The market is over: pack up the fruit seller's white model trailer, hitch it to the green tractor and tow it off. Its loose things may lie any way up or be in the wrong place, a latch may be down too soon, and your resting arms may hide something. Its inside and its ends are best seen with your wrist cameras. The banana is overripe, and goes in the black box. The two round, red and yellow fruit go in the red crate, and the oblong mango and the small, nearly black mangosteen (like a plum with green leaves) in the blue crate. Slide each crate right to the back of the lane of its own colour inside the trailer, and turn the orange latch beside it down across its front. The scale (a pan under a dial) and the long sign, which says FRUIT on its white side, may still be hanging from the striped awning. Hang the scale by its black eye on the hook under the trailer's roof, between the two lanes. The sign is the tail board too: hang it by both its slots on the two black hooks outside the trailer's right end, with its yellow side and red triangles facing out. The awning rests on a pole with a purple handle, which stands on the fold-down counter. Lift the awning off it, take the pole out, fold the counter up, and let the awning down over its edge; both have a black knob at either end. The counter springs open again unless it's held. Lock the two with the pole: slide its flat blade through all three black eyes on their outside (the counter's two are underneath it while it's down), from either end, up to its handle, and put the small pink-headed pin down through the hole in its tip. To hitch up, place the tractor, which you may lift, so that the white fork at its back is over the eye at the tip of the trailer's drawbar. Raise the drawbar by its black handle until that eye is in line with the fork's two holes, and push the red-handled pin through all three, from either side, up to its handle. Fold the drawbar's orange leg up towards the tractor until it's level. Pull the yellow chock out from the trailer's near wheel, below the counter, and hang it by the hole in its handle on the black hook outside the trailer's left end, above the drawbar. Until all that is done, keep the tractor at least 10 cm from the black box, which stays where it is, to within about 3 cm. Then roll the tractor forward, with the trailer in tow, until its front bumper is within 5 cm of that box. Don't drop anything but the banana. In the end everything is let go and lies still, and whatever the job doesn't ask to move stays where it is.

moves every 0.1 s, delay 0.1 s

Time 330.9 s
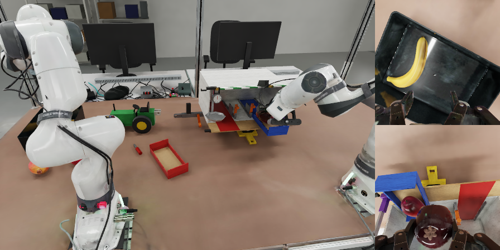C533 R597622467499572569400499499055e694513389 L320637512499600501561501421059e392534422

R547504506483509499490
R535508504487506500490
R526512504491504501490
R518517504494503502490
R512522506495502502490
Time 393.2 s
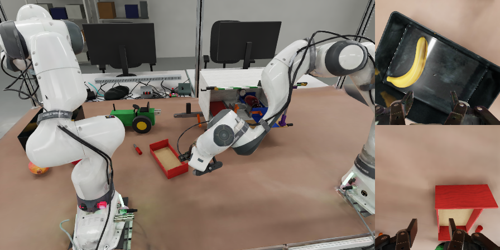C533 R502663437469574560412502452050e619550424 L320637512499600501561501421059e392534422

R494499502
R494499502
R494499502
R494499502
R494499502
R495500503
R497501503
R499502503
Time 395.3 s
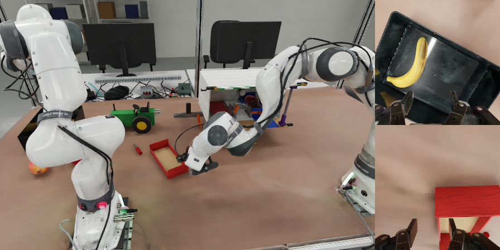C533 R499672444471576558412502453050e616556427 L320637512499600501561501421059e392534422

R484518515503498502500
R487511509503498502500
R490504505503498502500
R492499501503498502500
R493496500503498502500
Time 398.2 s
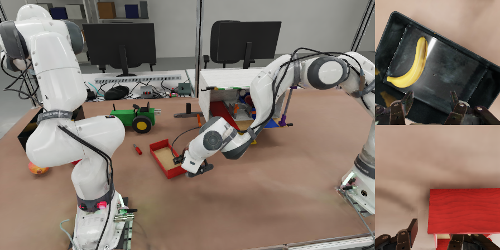C533 R495677448468574559413502451034e613562428 L320637512499600501561501421059e392534422

R501499500500501501466
R501500500500501500481
R501500500500501500492
hold
hold
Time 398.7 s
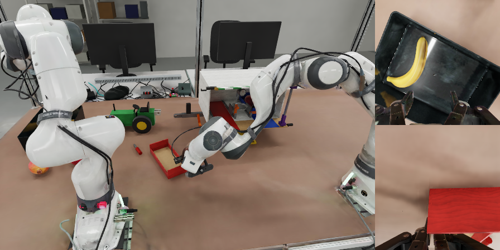C533 R495677448469574560412502452004e613562428 L320637512499600501561501421059e392534422

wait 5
R501489500
R501479500
R501466499
R502456499
R505455499
R509458499
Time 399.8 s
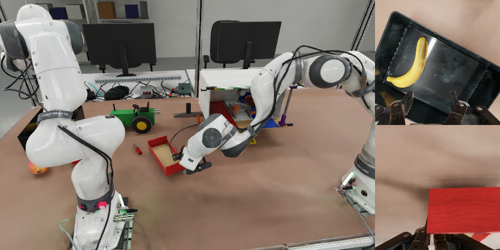C533 R492669448467572561412500453004e614560427 L320637512499600501561501421059e392534422

R512471500499499497496
R515483499498498496496
R516491499498498496496
R515495499498499495496
R514494499498499496496
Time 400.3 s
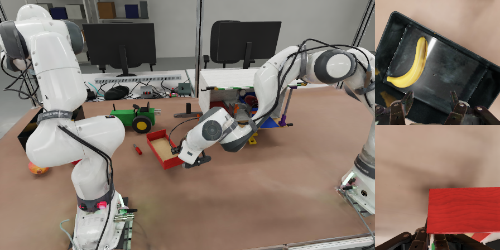C533 R492663448467572561412500453004e615557427 L320637512499600501561501421059e392534422

R513493498498499496496
R512493498498499496496
R512493498498499496496
R512493498498499496496
R512493498498498496496
R512493498498498496496
R511492499498499497496
R510493499498499498496
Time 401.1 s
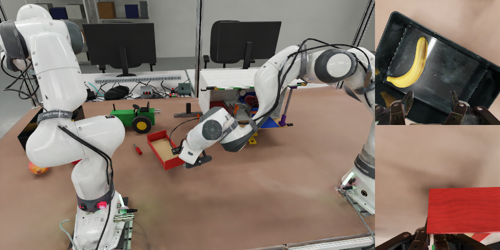C533 R493663448468573561412500453004e615556427 L320637512499600501561501421059e392534422

R510493499
R509494499
R509494499
R508494499
R508494499
R508493499
R508493499
R508494499
R508494499
R508494499
R508494499
R508494499
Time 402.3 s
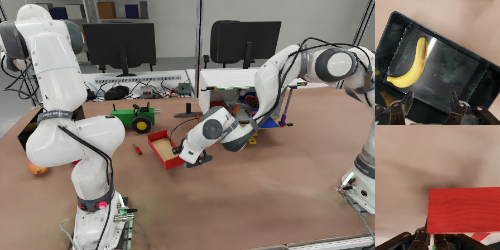C533 R493663448468573561412501453004e616555427 L320637512499600501561501421059e392534422

R507494499
R505495499
R502498499
hold
R498502499
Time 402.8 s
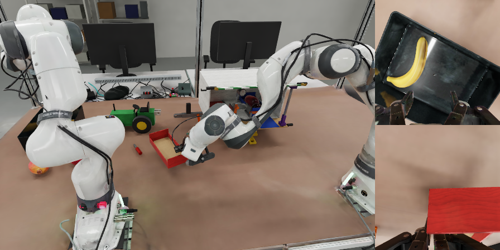C533 R496661448469574560412502452004e618553427 L320637512499600501561501421059e392534422

R497503499
R497503499
R497503499
R497503500
R498503500
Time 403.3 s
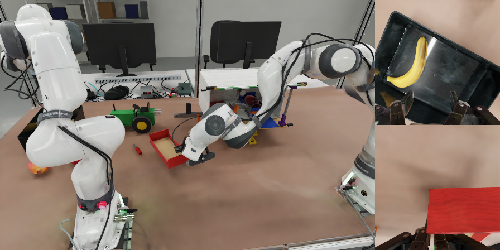C533 R496661448468574559412501452004e619551427 L320637512499600501561501421059e392534422

R498503500
R498502500
R509496503503500501496
R521490505506499503496
R541479509511499506496
R556468514516499510496
R572463516518500512496
R582460516519501513496
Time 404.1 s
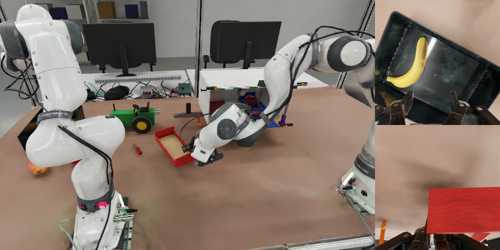C533 R508657449465566566413503451004e625543425 L320637512499600501561501421059e392534422

R588462515517504512496
R590464515514506512496
R587469516506510509496
R584474518499514507496
R577478522492518503496
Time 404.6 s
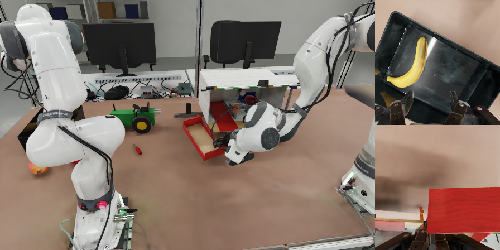C533 R543650454468556576408503460004e642525418 L320637512499600501561501421059e392534422

R572482523485521501496
R558483521484519500496
R548482520486515498496
R534483516489511498496
R524486512492508499496
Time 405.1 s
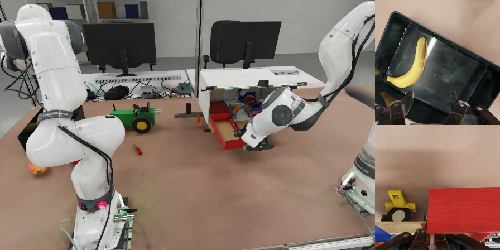C533 R569648461491572569401502484004e657517413 L320637512499600501561501421059e392534422

R510488506495504501496
R501491502498502502496
R495492500
R492492500
R490491500
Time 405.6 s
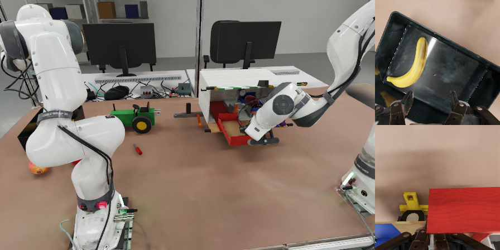C533 R574647462495575566401503489004e662515411 L320637512499600501561501421059e392534422

R490491501
R490491501
R490491501
R490491501
R490491501
R490491501
R491493501
R493495500
R495498499
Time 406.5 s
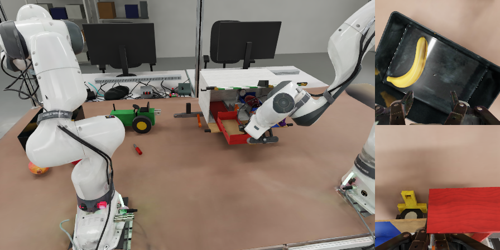C533 R573645463493574567401501489004e663515411 L320637512499600501561501421059e392534422

R496499499
R496499499
R496499499
R496499499
R496499499
R497500499
hold
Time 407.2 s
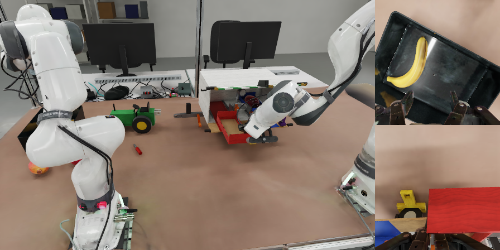C533 R572645463492574567401500489004e663515411 L320637512499600501561501421059e392534422

hold
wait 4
R502501504
R504501507
R503502513
R501503518
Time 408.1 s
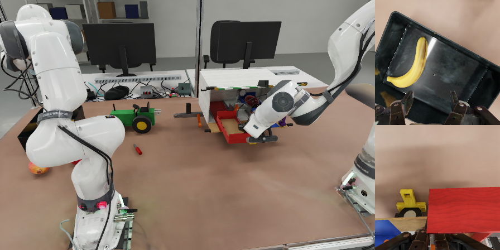C533 R572645464493574567401501489004e663515411 L320637512499600501561501421059e392534422

R498504521
R495505524
R493506526
R493508529
R493510536
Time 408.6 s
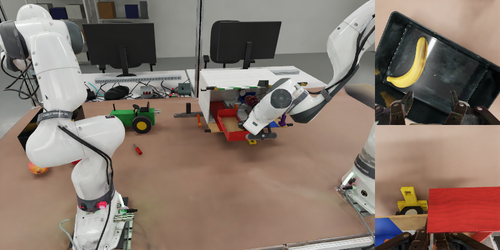C533 R573645467493575566401500490004e662515412 L320637512499600501561501421059e392534422

R493511543503498499496
R493513547503499499496
R493514549504500500496
R494510546504501500496
R496505543504502501496
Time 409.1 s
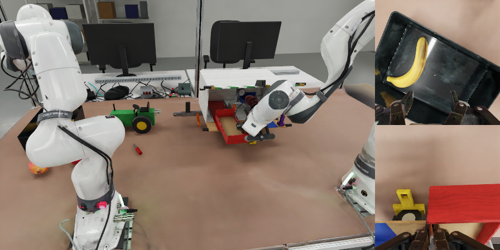C533 R571650470492577564401501486004e660516416 L320637512499600501561501421059e392534422

R497500539505503501496
R498496536505503502496
R499494535505502502496
R499493534506502502496
R499493534506502502518
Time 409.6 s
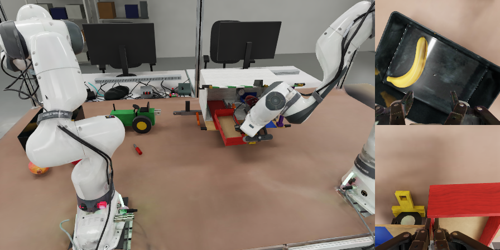C533 R571652471493577563401502486004e658517418 L320637512499600501561501421059e392534422

R499493534506502502518
R499493534506502502518
R500498524504502502507
R500504508
R498508496
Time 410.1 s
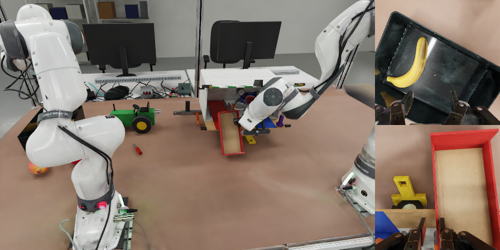C533 R572648482493574567401501489022e658517419 L320637512499600501561501421059e392534422

R497508492
R496508492
R496508491
R496508491
R497508491
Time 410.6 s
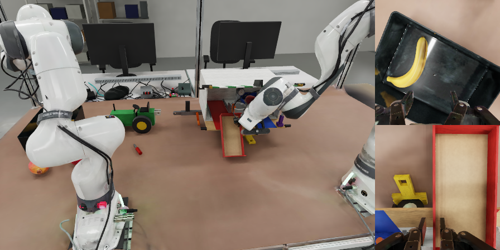C533 R572648482493574567401501489022e658518419 L320637512499600501561501421059e392534422

R496508491
R497508491
R497508491
R497508491
R497508491
R497508491
R497508492
R498506494
R499503497
hold
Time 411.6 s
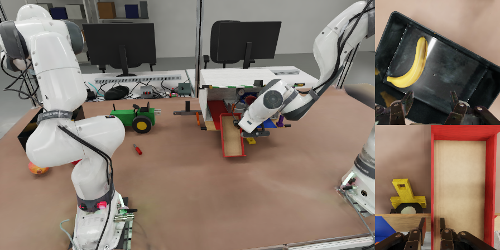C533 R571650480493574567401501489022e657518420 L320637512499600501561501421059e392534422

hold
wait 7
R501490491
R502481482
R505473469
R510467458
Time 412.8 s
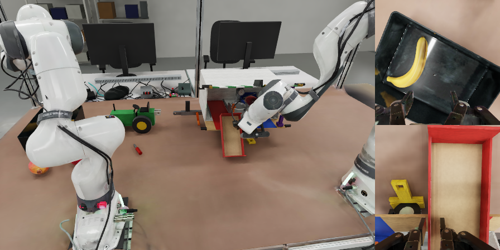C533 R569649477492573567401500488022e658517418 L320637512499600501561501421059e392534422

R516467450
R522471447
R522478457499500498500
R520485468498501497500
R508497481495504497500
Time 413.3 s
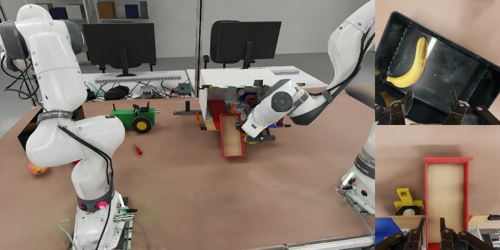C533 R569641459491573568401498489022e662515411 L320637512499600501561501421059e392534422

R497508488493507497500
R484517491497509495500
R472526490502510493500
R465534488510509492505
R462540486517508493505
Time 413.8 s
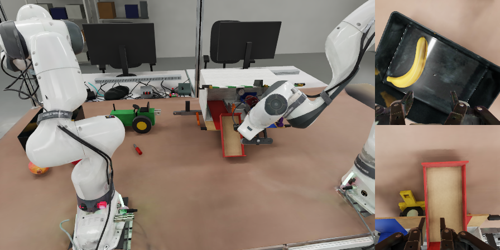C533 R565643457500570571400503498022e654519411 L320637512499600501561501421059e392534422

R461541488524503496507
R463541491529500498500
R468537493529497500500
R473532495529496502500
R479525497523496502500
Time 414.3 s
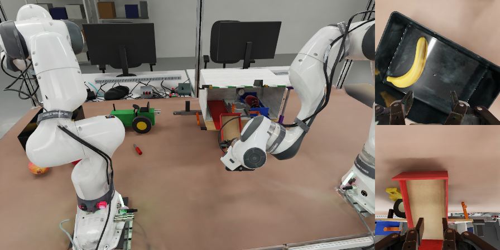C533 R552655452500539592400504498029e628536414 L320637512499600501561501421059e392534422

R484518499519496502500
R490509502511498500500
R496503504505500499500
R499499506
R501496506
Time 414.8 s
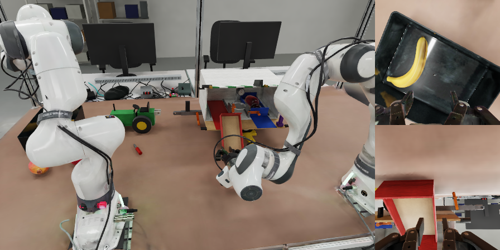C533 R547660450496524597400501495029e617548410 L320637512499600501561501421059e392534422

R503497506
R505498505
R505499505
R505499505
R505499505
R505499505
R505499505
R505499504
R505499503
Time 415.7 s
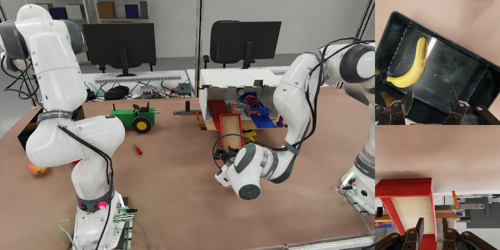C533 R547660452496523597400501496029e617548410 L320637512499600501561501421059e392534422

R504499501
R504499500
R504499499
R504499499
R504499499
R504499499
R503499499
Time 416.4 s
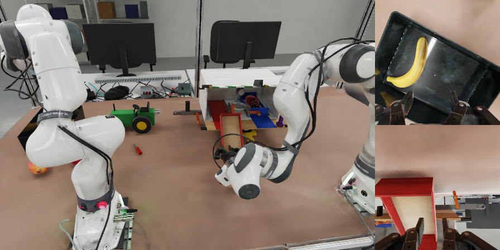C533 R547660452497523597400502496029e617548410 L320637512499600501561501421059e392534422

R503499499
R502498499
R502498499
R502498499
R502498499
R501498499
R501498499
R501498499
hold
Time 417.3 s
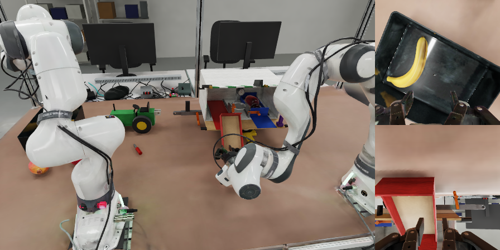C533 R548660452496523597400503496029e617547410 L320637512499600501561501421059e392534422

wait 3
R501503510499500501500
R501506521
R501508529
R499509532
R496508532
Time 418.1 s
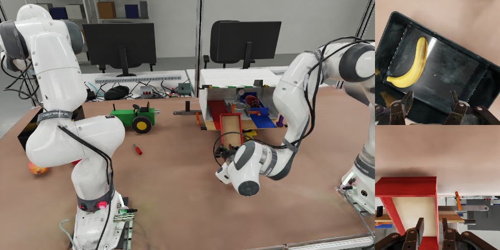C533 R549661458499524597400504498029e618547411 L320637512499600501561501421059e392534422

R493508530500497502500
R492508528500497502500
R492508527501497502500
R493507519501497502500
R493506511501497501500
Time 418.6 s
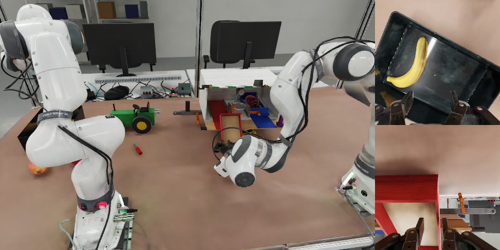C533 R549662468499524597400503498029e618547415 L320637512499600501561501421059e392534422

R493506505501497501500
R493506503501497501500
R493506503501497501500
R492506503501497501500
R492505503501497501500
R494506503
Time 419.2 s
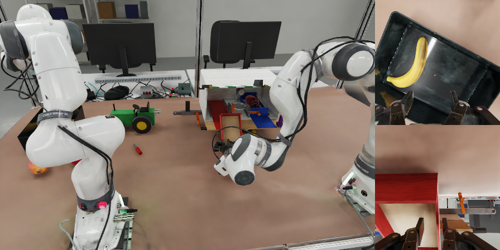C533 R549662468498524597400503497029e618547415 L320637512499600501561501421059e392534422

R495506503
R495506503
R495506503
R496507502
R498506502
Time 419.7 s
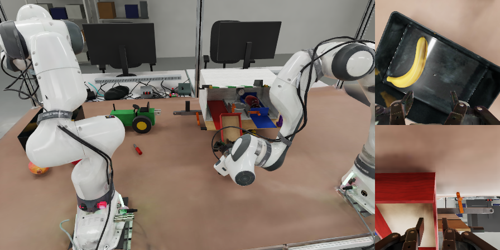C533 R548662469496523597400503495029e618547416 L320637512499600501561501421059e392534422

R498505501
R498504500
R498503499
R498502499
R498502499
R498502499
R498502499
R498502499
R498502499
R498502499
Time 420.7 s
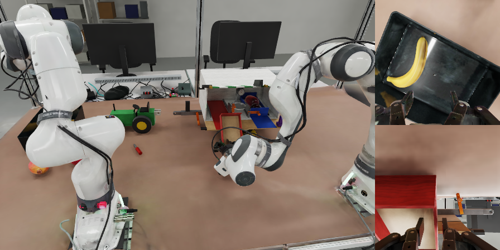C533 R548663469496523597400503495029e618548416 L320637512499600501561501421059e392534422

R498502500
R498501500
R498501500
hold
hold
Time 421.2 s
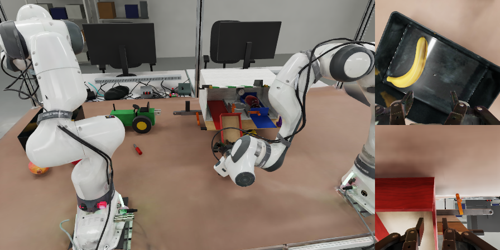C533 R548664469496523597400502495029e617548416 L320637512499600501561501421059e392534422

hold
R499499500500500500471
R500499500500500500471
R500499501500500500472
R500499501500500500487
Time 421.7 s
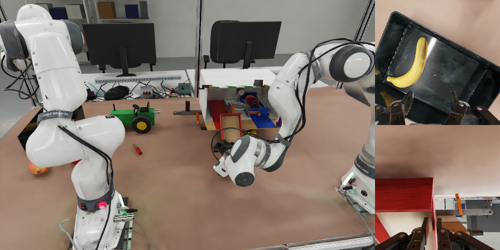C533 R547664469496524597400502495005e617549416 L320637512499600501561501421059e392534422

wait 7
R501496498
R501493494
R501489491
R502486488
R503478481
R505471475
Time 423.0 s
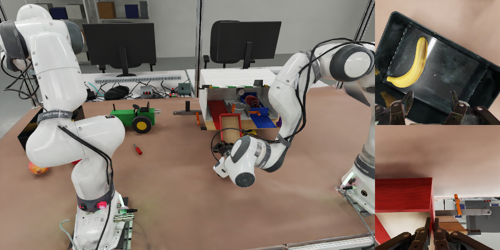C533 R546664466495525597400501494004e618548416 L320637512499600501561501421059e392534422

R507466473
R511464472
R514470479501502498496
R516476486501502497496
R516482493501502496496
